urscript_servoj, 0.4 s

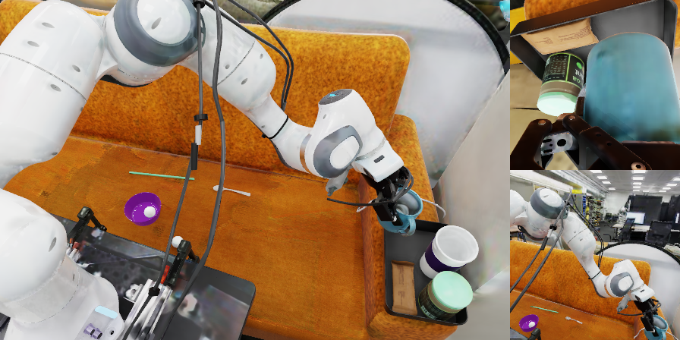R joints -3 69 -45 -100 13 169 66, 457 -572 334, -11 -64 -76, 98 -17 0, 81. Camera -74 -383 1065, 57 20 -79, 33 -94 0
servoj([-0.0499, 1.2085, -0.7840, -1.7511, 0.2325, 2.9526, 1.1443])
rq_move(20)

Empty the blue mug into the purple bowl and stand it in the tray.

servoj([-0.1586, 1.4712, -0.8033, -1.4404, 0.2198, 2.9647, 1.2066])
rq_move(136)
